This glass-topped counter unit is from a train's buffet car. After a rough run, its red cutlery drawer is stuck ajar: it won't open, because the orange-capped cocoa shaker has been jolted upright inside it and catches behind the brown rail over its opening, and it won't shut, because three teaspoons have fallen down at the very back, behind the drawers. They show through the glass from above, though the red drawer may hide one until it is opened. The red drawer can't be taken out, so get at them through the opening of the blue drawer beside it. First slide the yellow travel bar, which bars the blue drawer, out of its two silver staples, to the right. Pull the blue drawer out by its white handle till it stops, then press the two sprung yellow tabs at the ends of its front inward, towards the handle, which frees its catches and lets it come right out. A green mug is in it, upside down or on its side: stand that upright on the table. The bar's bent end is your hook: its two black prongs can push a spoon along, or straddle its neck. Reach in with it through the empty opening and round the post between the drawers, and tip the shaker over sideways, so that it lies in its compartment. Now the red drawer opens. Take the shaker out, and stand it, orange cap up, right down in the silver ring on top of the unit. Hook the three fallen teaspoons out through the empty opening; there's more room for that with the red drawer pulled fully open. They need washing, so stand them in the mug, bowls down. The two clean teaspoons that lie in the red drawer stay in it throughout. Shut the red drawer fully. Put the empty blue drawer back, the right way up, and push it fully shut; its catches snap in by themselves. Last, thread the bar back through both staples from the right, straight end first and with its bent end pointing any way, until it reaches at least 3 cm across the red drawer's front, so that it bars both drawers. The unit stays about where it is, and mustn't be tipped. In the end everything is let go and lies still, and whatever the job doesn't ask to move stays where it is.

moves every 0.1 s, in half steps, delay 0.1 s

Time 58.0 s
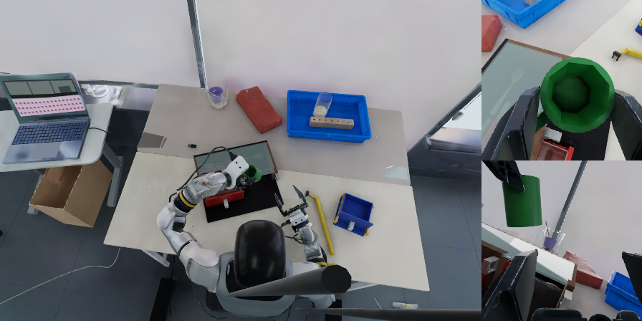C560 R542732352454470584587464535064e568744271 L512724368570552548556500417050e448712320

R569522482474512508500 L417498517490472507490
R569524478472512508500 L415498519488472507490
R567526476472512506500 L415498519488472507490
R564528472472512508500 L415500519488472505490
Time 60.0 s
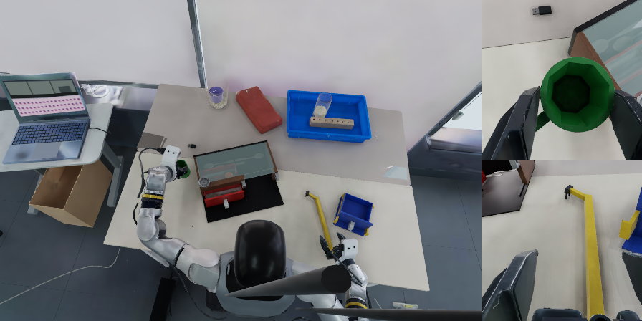C560 R583757319473536589596520521064e577717244 L447740381523578558595496469050e438702311

R537528452479508513500 L462568500494500508490
R532522462483508509500 L470552502496500506490
R525512475488506503500 L476544499496500506490
R519504485492504500500 L480538499
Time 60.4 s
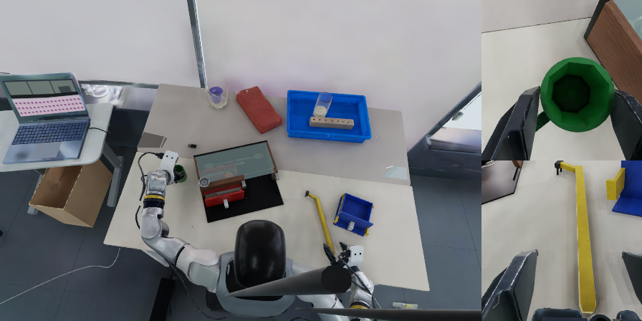C560 R586761313472542586594530516064e578716244 L443751381521580556595497468050e439706312

R517500489496504498500 L482534497
R517500491496504496500 L484530499
R517500491496504496500 L486524499
R517500491496504496500 L488518497
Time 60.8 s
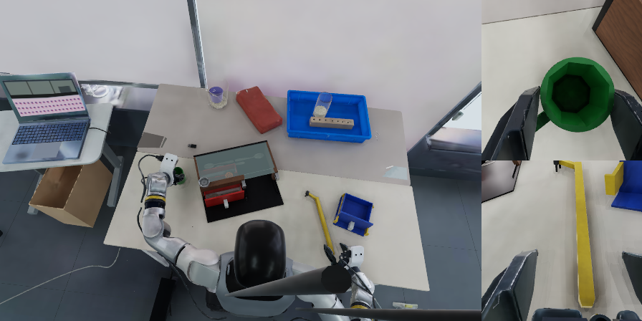C560 R586761313471544585594531515064e578715244 L441756381521580556595498468050e440709312

R516500493 L488516497
R510498497 L492518496
R504500498 L492520496
L492518496
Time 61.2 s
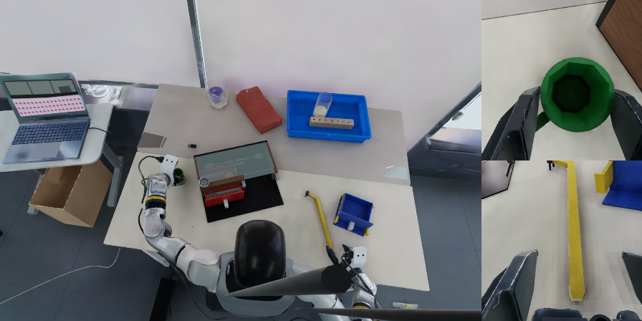C560 R588761312473545585594530513064e578715244 L441758381521580556595498468050e441710313

L492512496
L492508496
L490506497
L490506497
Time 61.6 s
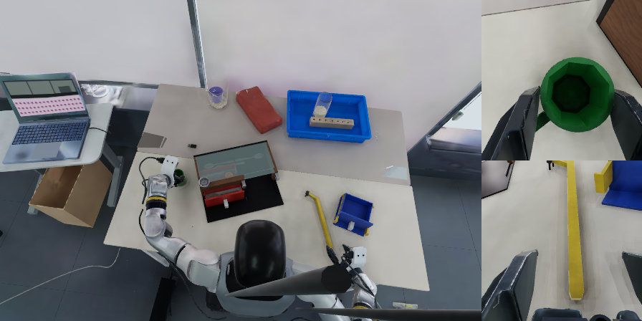C560 R588761312473545585594530513064e578715244 L441760381521580556595498467050e441711313

L492506496
L492504496
L494504496
L494502498
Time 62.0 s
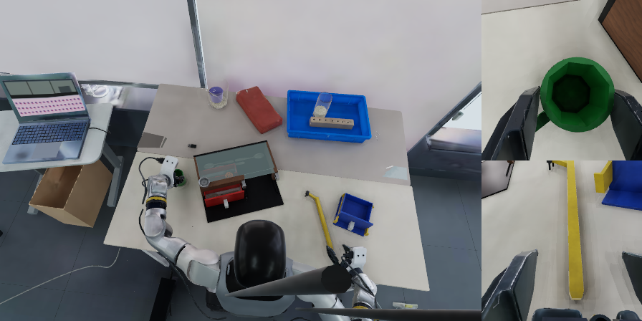C560 R588761312473545585594530513064e578715244 L441760381521581556595498468050e441711313

L496500498
hold
hold
hold
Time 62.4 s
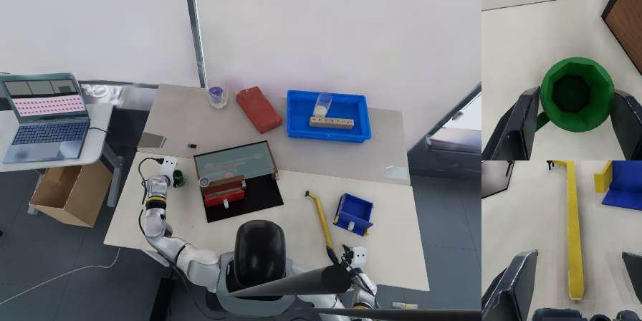C560 R588761312473545585594530513064e578715244 L440761381520581555595499468050e441711313

R498506500500500500491 L500498500500500500518
R496512500500498500491 L500498500500500500518
R494520500502498500482 L495474486500500500513
R492524498500498500482 L492450474
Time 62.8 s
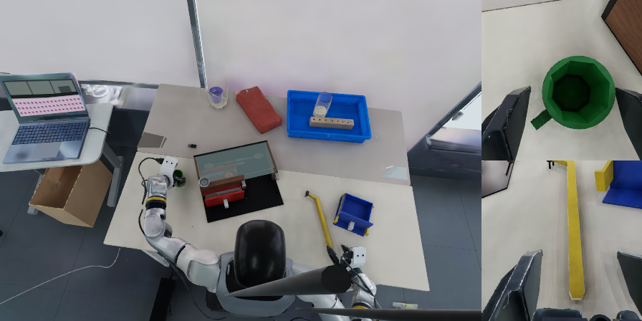C560 R588763312473545585594531514051e578716244 L439760380519581555595500468066e439709311

R492530496500500500482 L510434471508504496500
R490532497500500500483 L541434476517510489500
R494524498500500500488 L569440486529514482500
R496512498498498498495 L586440499537518478500
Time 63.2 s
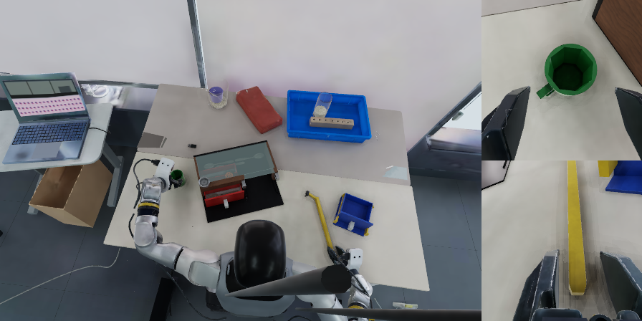C560 R587767312473544586594531514028e577719245 L440751375521579558594500466066e435705305

R498504500 L571450510531514482500
L567448512533512482500
L568448506535512480500
L554458503529510484500
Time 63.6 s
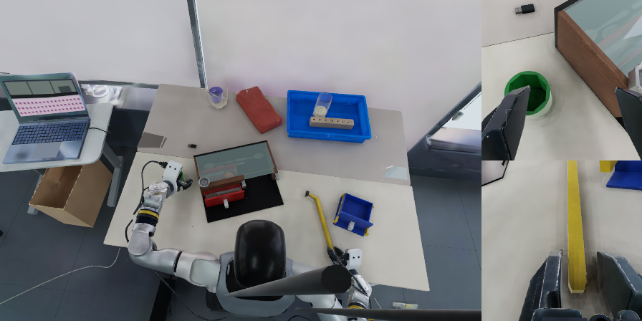C560 R587768311473544585594530514026e577720245 L452746374533566567591497459066e433704298

L560454500529518482500
L564458494529524482500
L567470480525534484500
L565478474521540489500
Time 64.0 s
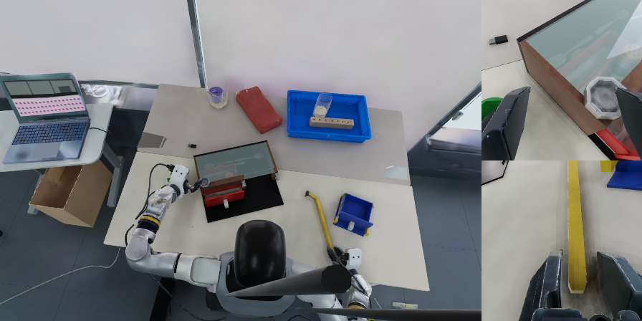C560 R586768312473545585594530514026e577720245 L464740372549551571584494446066e432705294

L552492469514544495500e500522496
L544504465508546498500e502526500
L532514462504546502500
L522520463502544506500
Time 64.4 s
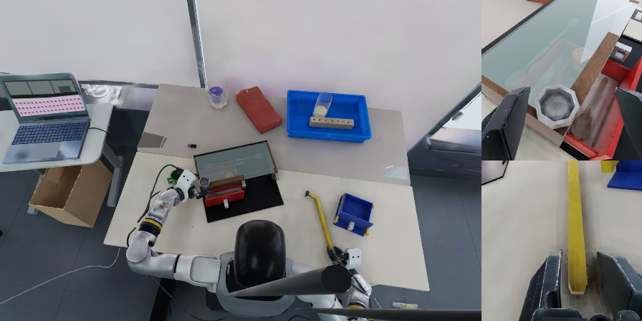C560 R586768312473545585594530515026e577720245 L472740366566546559568496427066e432707294

L512516473500528504500
L511518475498526504500
L513516475498526504500
L513516475500526504500
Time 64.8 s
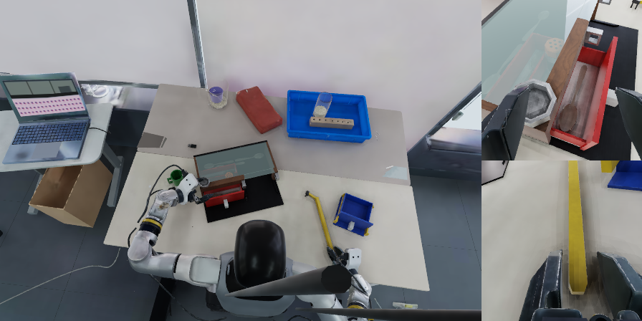C560 R586768312473545585594530515026e577720245 L475743361575548545552498415066e432709295

L507512484500516502500
L507510488500514502500
L507508488500514500500
L507510486500514500500
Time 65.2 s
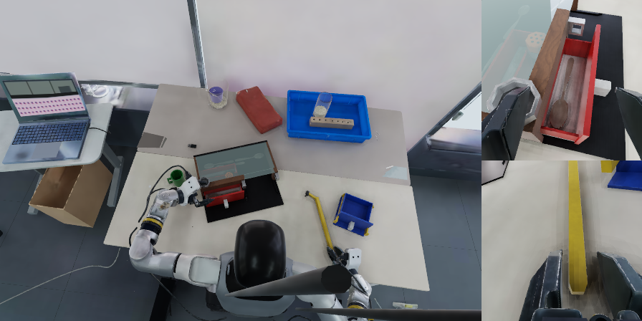C560 R586768312473545585594530515026e577720245 L477745358579550536542499409066e433710296

L507510486500514500500
L507508488500514502500
L507508488500514502500
L506506492500510500500
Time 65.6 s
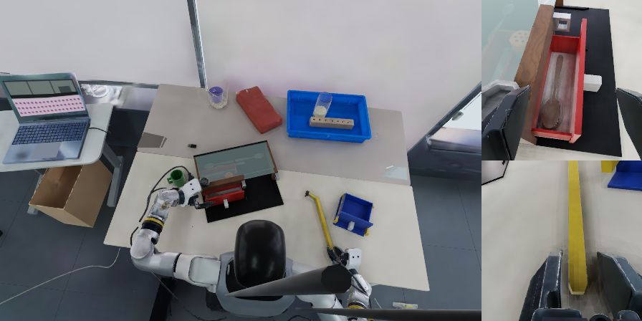C560 R586768312473545585594530515026e577720245 L478746355581551529534500406066e433711296

L504504496
hold
hold
hold
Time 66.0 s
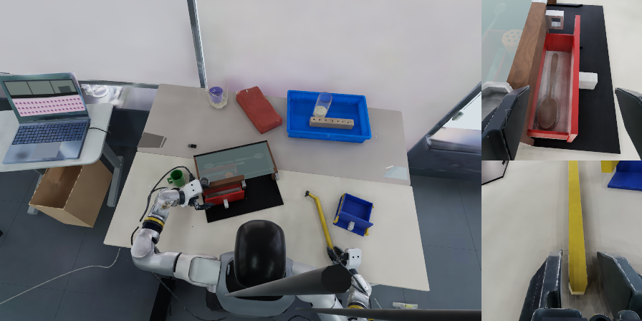C560 R586768312473545585594530515026e577720245 L478747354581552527531500405066e433712297

R500500498500500500474 L500506500500500498460
R500500500500500500474 L500512500500498498460
R500498500502500502487 L500518498500498500470
R500498500502500500489 L500524496500500500490
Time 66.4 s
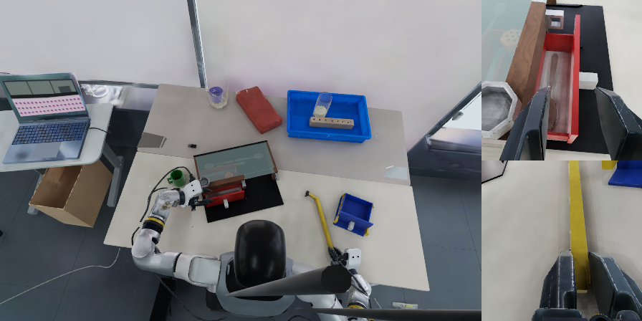C560 R586768312473545585594530514012e577719245 L479748354582551527531500405030e434713297

R492470502502496498489 L500536498
R486442505502492496489 L498550500
R469432518505478490490 L498538500
R456436535513468485490 L496520498
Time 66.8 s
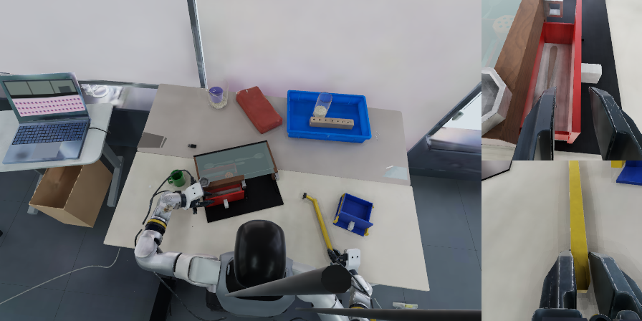C560 R584765310470549582594529517012e577715244 L479754354582551527531500405024e435716297

R446444539517462483490 L498504498
R444452531515458481490
R444454531515458481490
R442454531517458481490
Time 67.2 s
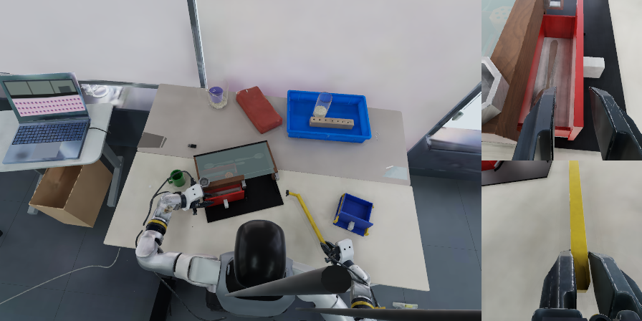C560 R575758314456548576590520539012e581711245 L478755354582551527531501405024e435717297

R440454532517458483490
R440454532517460485490
R454480541517484485490
R471504548517508487490
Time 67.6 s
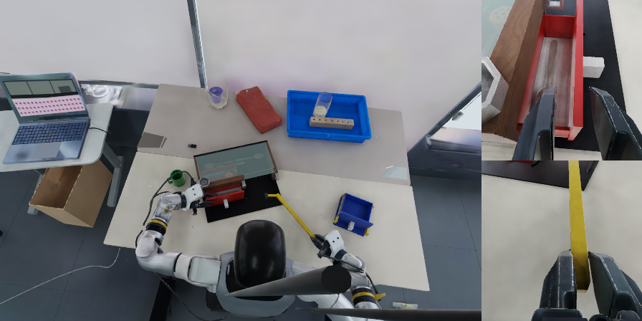C560 R565752320444549567579507561012e584710250 L478755354582551527531500405024e435717297

R474520562514520493490
R470522570508520498490
R475512548504512500490
R470502540502502502490
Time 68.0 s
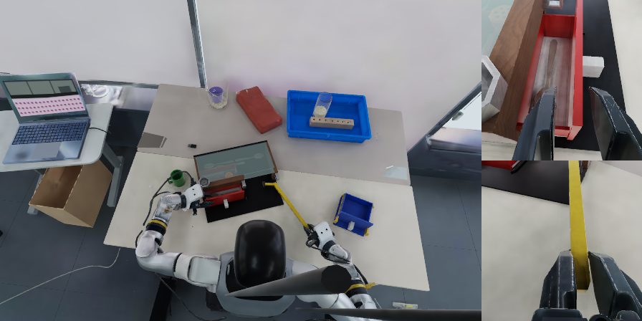C560 R561756329453548574585501553012e585716254 L478755354582551527531500405024e435717297

R467492544502496502490
R461486552504492502490
R472490532
R475490523
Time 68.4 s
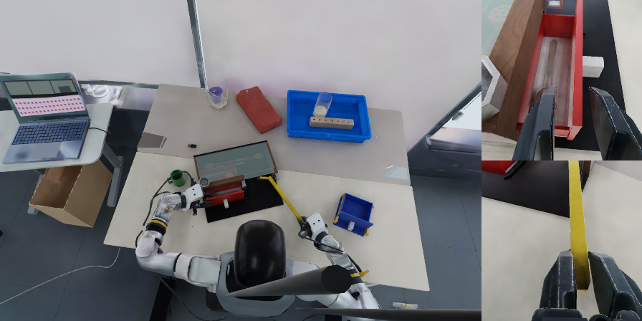C560 R556757336453549573584501554012e587720262 L478756354582551527531500405024e435717297

R477486525504496504490
R476480531506496504490
R480484527506496504490
R485486523506498502490
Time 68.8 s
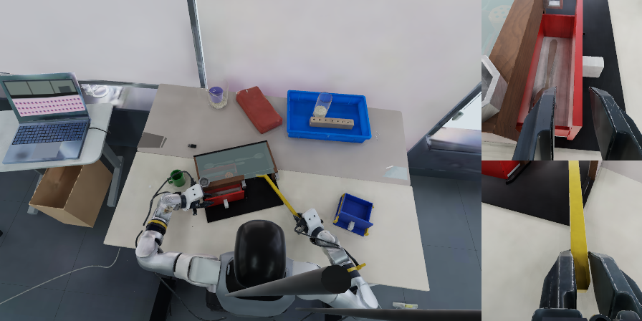C560 R554757339452550572583501555012e587722265 L478756354582551527531500405024e435717297

R487486521506498504490
R487484523506498504490
R487482523506498504490
R487482521506498504490
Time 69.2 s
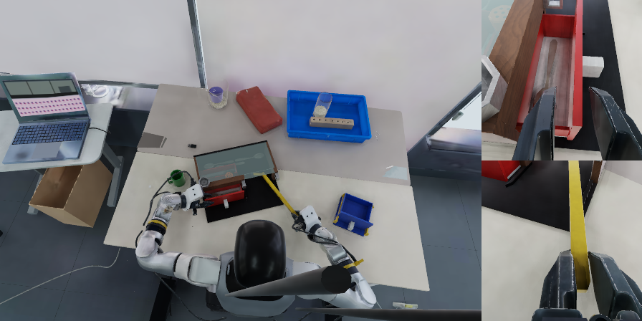C560 R552757342451550571583501556012e588723268 L478756354582551527531500405024e435717297

R491484517506500504490
R493484512506500504490
R495482512506500504490
R495480512508500504490
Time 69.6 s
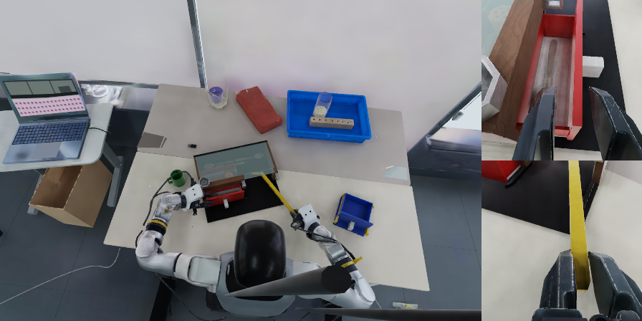C560 R551758343451551571583501556012e588724269 L478756354582551527531500405024e435717297

R495480512508500504490
R495480512508500504490
R497482510506498504490
R496486506
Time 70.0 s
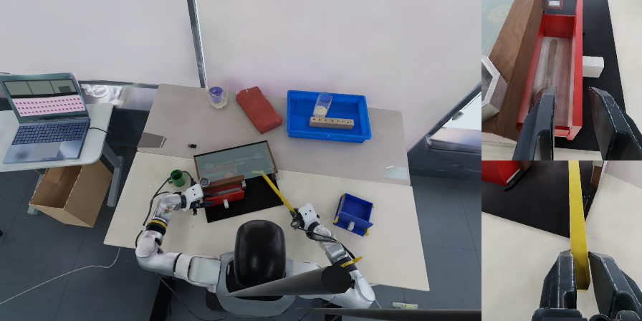C560 R551757344451549572583501556012e588724270 L478756354582551527531500405024e435717297

R498492502
hold
hold
hold
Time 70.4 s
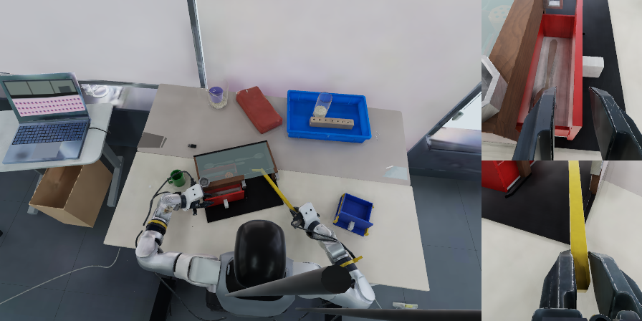C560 R551755344450548572583501556012e588724270 L478756354582551527531500405024e435717297

hold
R498498500
R496498500
R492496502500494500490
R490494503500492500490
R486496505498488500490
R488498507498488498490
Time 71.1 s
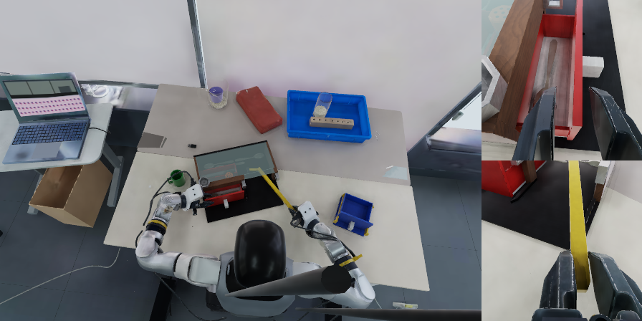C560 R549753345446546571580500560012e588724272 L478755354582551527531500405024e435717297

R488500509498486498490
R490504509496486498490
R493506512496486498490
R495506512498486498490
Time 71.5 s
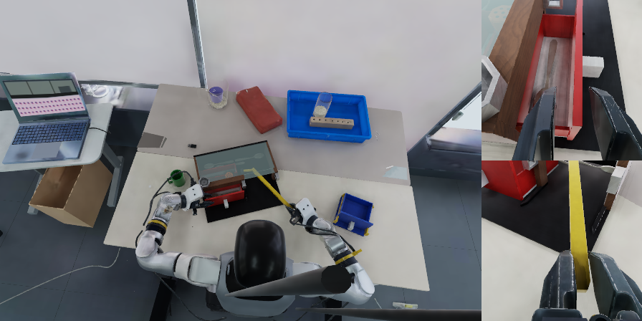C560 R546752347440547565574501567012e588724275 L478755354582551527531500405024e435717297

R498508508498490498490
R500508508500492498490
R499506512500490498490
R497504516500488498490
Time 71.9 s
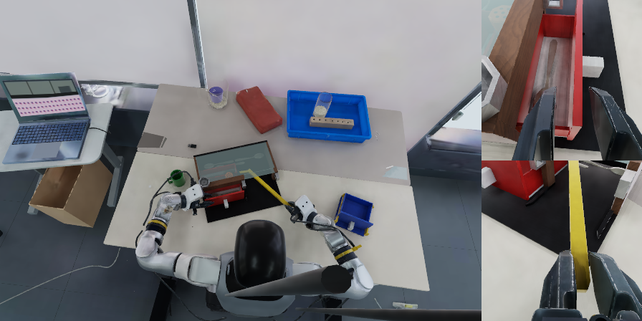C560 R545753349436547561569501572012e588724279 L478755354582551527531500405024e435717297

R497506516498488498490
R498508508498492500490
R502508504
R502506502
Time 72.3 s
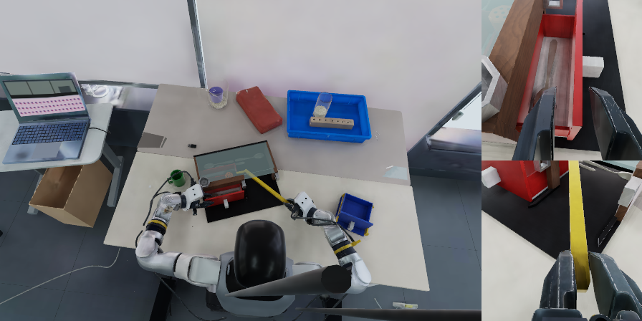C560 R544753350432547557565501576012e588725282 L478755354582551527531500405024e435717297

R502504502
R502504502
R502502504
R502502504
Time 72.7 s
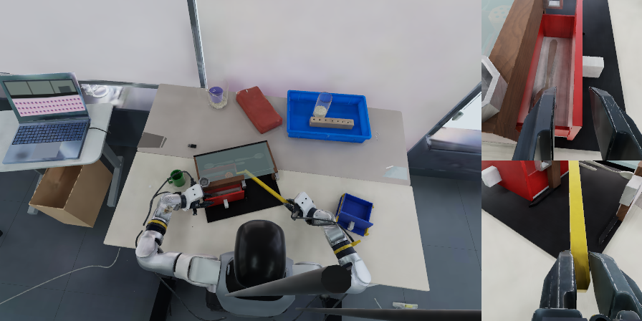C560 R545753350432547556564501576012e588725282 L478755354582551527531500405024e435717297

hold
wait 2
R502500502
R502500504500498498490
R507502510500494498490
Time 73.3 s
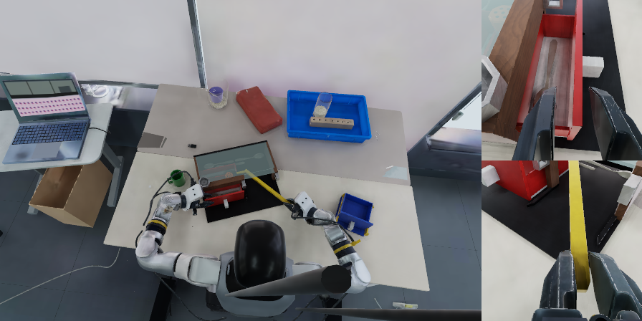C560 R545753351432547556564501576012e588725283 L478755354582551527531500405024e435717297

R509502514498492498490
R511506519498490498490
R511508521498488500490
R511510523500486500490
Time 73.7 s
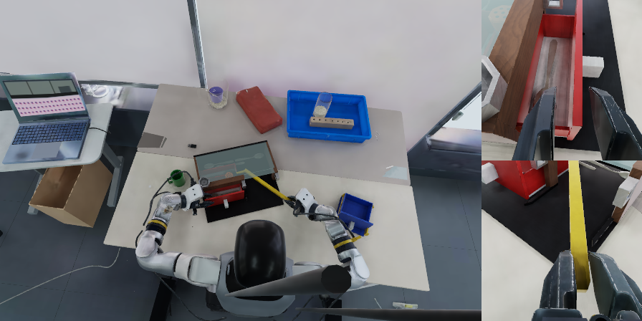C560 R546753354430548553560501580012e587725286 L478755354582551527531500405024e435717297

R513510523500486500490
R510508525500484498490
R506506528500482498490
R500504528500482498490
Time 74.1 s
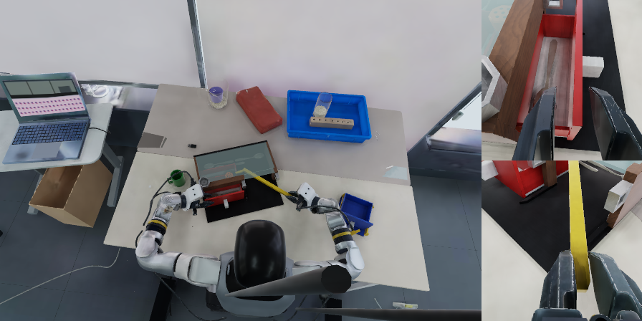C560 R547754358425548546552501585012e585726293 L478755354582551527531500405024e435717297

R496504526498482500490
R497504514498488500490
R495504510498490500490
R493500510500490498490
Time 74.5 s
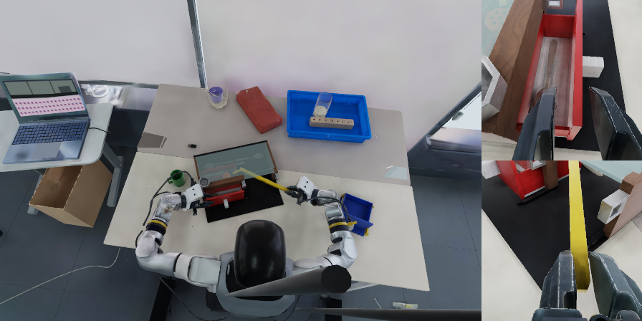C560 R547754363421548539545501590012e581726300 L478755354582551527531500405024e435717297

R489498515500488498490
R494500508500492498490
R494498506500494500490
R490496509500494500490
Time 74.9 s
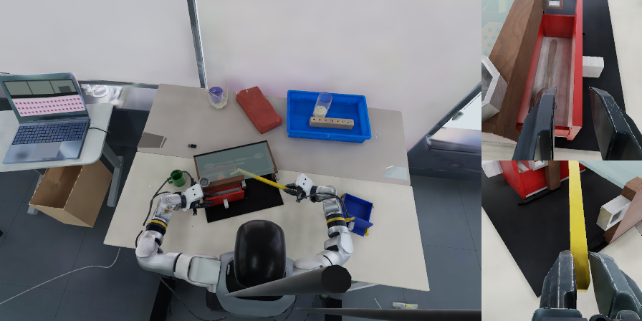C560 R545755365420549534540501592012e579726304 L478755354582551527531500405024e435717297

R487492513502492500490
R489494511502492500490
R494496506
R496498502
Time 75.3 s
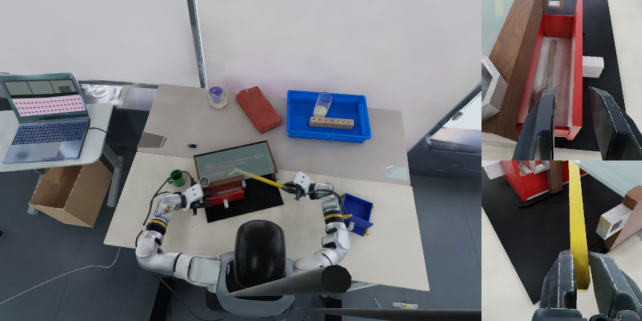C560 R544754366418548531536501593012e578725307 L478755354582551527531500405024e435717297

R498496502
R496494502
R496494502
R496494502
R498496502
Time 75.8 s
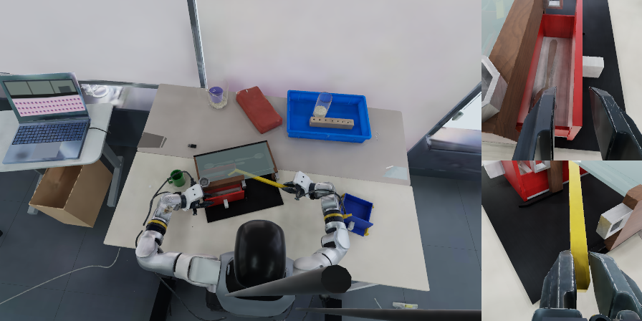C560 R544754366418549531536501593012e577725307 L478755354582551527531500405024e435717297

R498496502
hold
hold
hold
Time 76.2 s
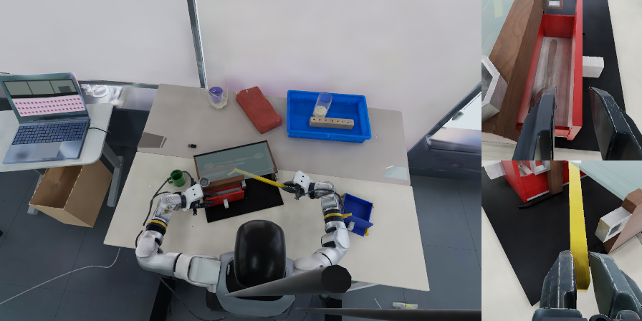C560 R543754366418548531535500594012e577725307 L478755354582551527531500405024e435717297

hold
R502498496500502506490
R502496494503504512490
R507494486505512514490
R509488479507518510490
R512486469504524506490
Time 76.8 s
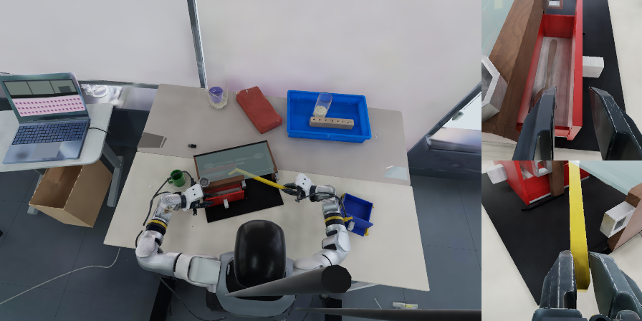C560 R544755364417544534539502592012e579727303 L478755354582551527531500405024e435717297

R512482465504528504490
R508484459504530502490 L503500490
R506482460506532502490 L505500480
R504484460504534500490 L512496463
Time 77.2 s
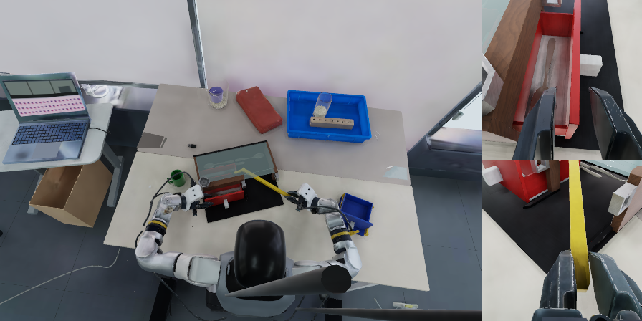C560 R546755357423543548554503584012e585727291 L479756353582551526531499405024e435717296

R502484462504534500490 L514492457
R498486466502534496490 L521492445
R496490468500536494490 L521492445
R489496477496536492490 L521492445
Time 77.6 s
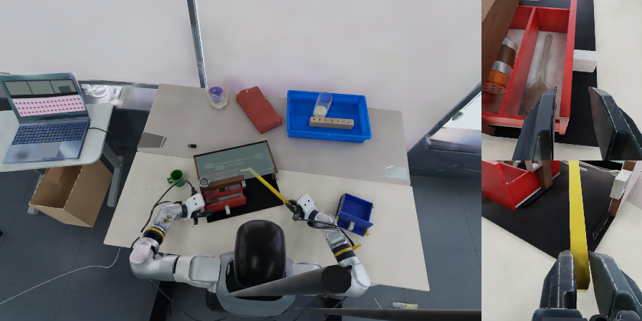C560 R546754350436544563571502571012e587726279 L480757344581552527532499405024e432713290

R485502481494536492490 L521492449
R480508493496536494490 L520490461
R478514497496536496490 L516492469
R478520505496532498490 L513492483
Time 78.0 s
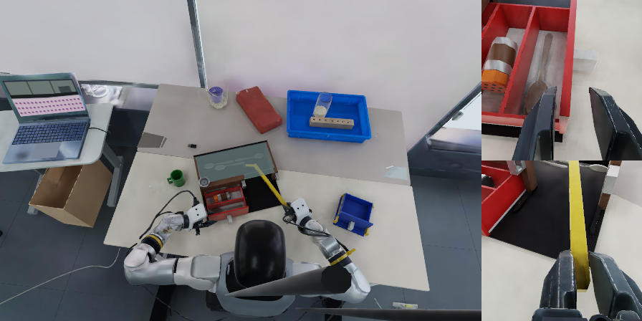C560 R543754348452547575585501553012e586728276 L482757336581552527532499405024e431708286

R483520511496528496490 L510494491
R487522517498524496490 L504496496
R489520517498520496490 L502498496
R497518510498512498490 L502498496
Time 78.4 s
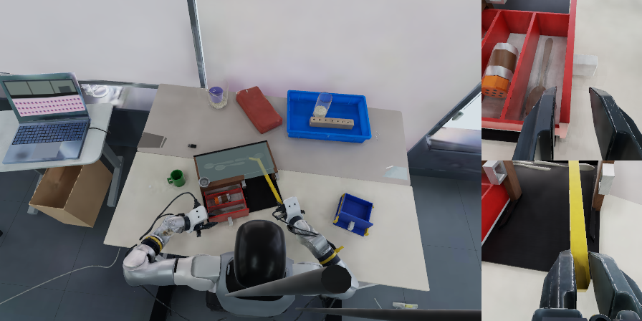C560 R539755352465547581592502539012e581735279 L483756335582551528532500405024e431706285

R505518510498510496490
R505514510498508496490
R501512512500508496490
R503512512500508496490
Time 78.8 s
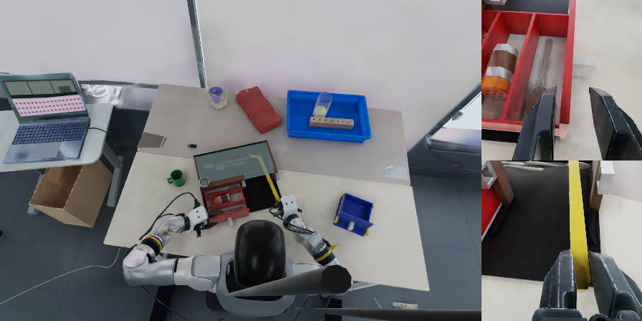C560 R538757355470547583594502533012e578737282 L483756334582551527531500405024e431706285

R505512512500506496490
R507510514500506496490
R506510508
R504508502
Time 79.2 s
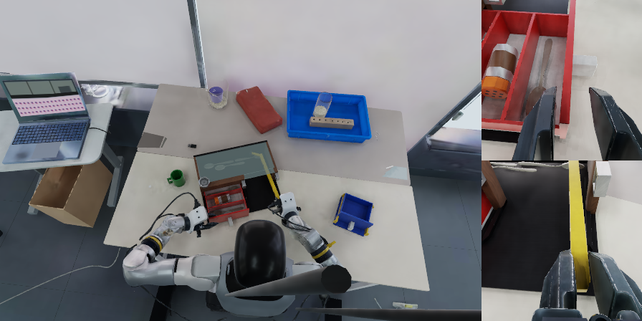C560 R538758357472548583595502531012e577738284 L483756334582551527531500405024e431706285

R504506498
R502504498
R502504498
R502504496
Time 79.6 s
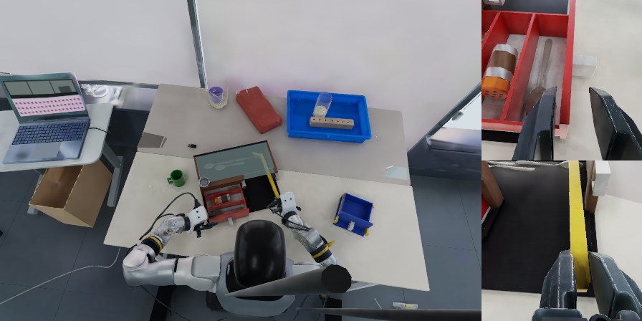C560 R538759357473548583595502530012e577739284 L483756334582551527531500405024e431706285

R502502496
R502502496
hold
hold
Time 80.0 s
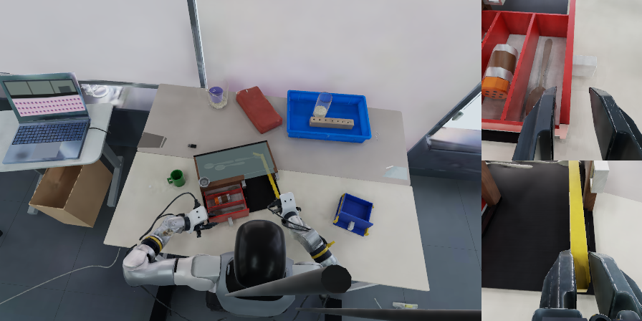C560 R539759357474548583596501530012e577739284 L483756334582551527531500405024e431706285

hold
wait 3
R500502502 L498482504
R500504500 L499464510
R502512500 L510442529500502494500
